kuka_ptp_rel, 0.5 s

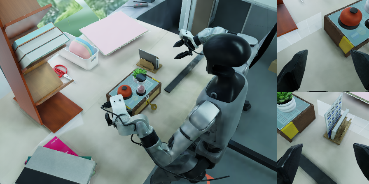R joints -7 -84 -4 -8 68 34 32, 311 -232 149, 66 47 -58, 57 -82 -1, 80. L joints -24 45 23 -24 3 73 -74, 315 218 151, 67 -47 -57, -57 -82 0, 66. Camera -129 679 1012, 38 -52 -76, -81 -59 0

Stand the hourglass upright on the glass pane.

END
